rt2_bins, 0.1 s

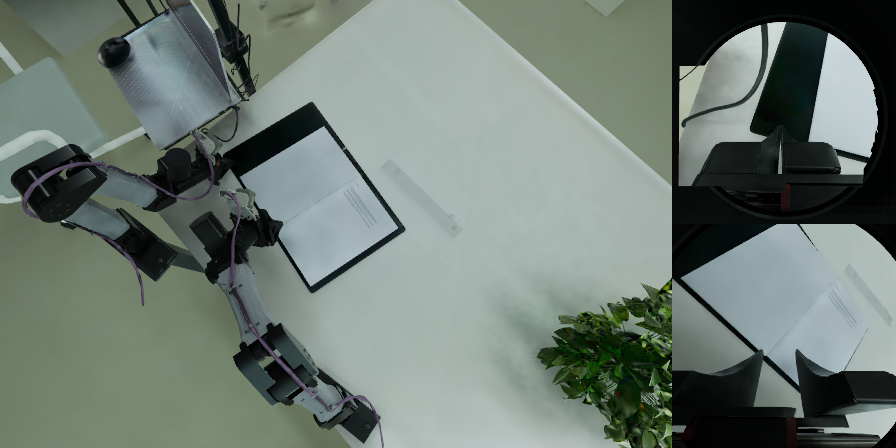R 262 68 89, 82 12 -56, 37 -85 37, 48. L 337 296 22, 89 -12 -44, -9 -99 7, 0. Camera 191 -198 1015, 18 13 -98, 60 -80 0

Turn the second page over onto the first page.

0 125 116 129 137 134 118 114 128 128 128 128 128 128 255
